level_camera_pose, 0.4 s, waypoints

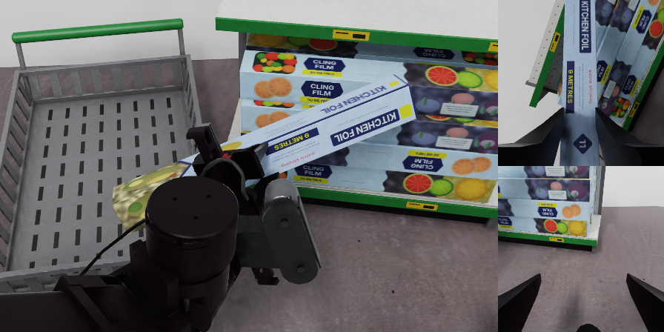R 307 506 314, -4 26 96, 100 1 4, 92. L 15 398 408, 37 12 92, 33 91 -25, 32. Camera 617, 0 70 71, 100 0 0
R577627329496526596600501504092 L504599352537512592533591475032

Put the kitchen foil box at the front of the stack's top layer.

L530600361564504577502600493000
